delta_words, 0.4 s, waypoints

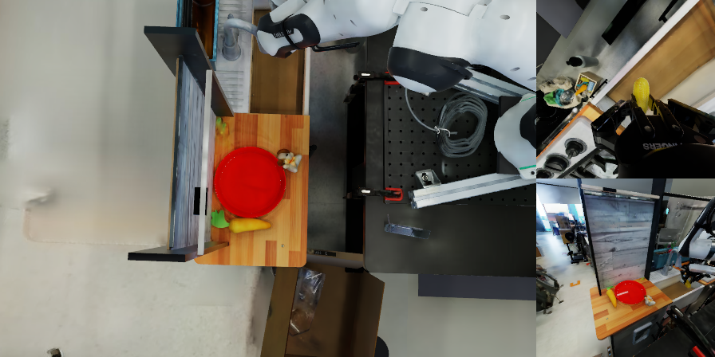R 46 1286 524, 0 100 2, -72 1 -70, 29. Camera 1275, 0 100 9, 100 0 0

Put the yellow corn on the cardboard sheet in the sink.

R left 11 down 38 tipnear 1 close 29
